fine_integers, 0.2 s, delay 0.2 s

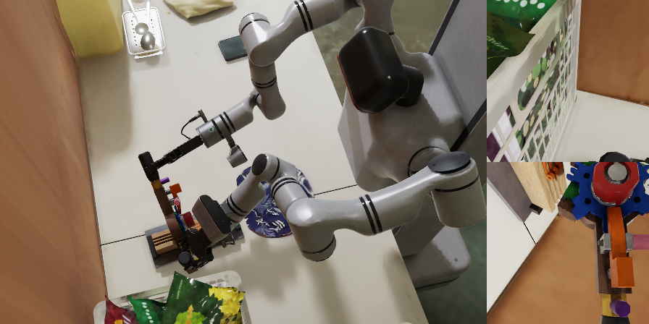R 526 -80 193, 94 29 -19, 1 53 85, 29. L 485 141 134, 66 24 -72, 34 -94 0, 32. Camera 436 542 1385, -9 -44 -89, -98 21 0
52568,-7989,19309,6837,17431,9582,2875,48487,14110,13386,-27545,-4798,-11209,3197

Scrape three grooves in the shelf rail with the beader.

53661,-7855,19090,6825,16516,9915,0,50437,14303,13362,-27135,-4264,-12273,0
